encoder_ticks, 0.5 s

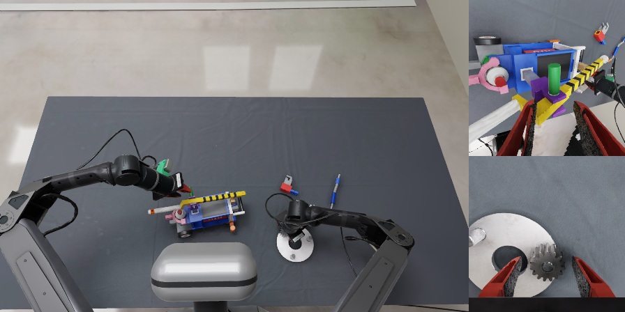R joints 15 130 -55 -26 -85 136, 334 -246 30, 0 0 -100, 85 53 -1, 66. L joints -46 140 -62 -8 59 -86, 408 104 260, 4 -51 -86, 18 -84 51, 35. Camera 65 -30 1208, 45 -3 -89, -3 -100 2
2218,3532,1419,1752,1085,3595,66,1528,3643,1342,1952,2722,1064,35

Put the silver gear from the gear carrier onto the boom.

2215,3534,1416,1749,1086,3593,25,1528,3643,1342,1952,2722,1064,36
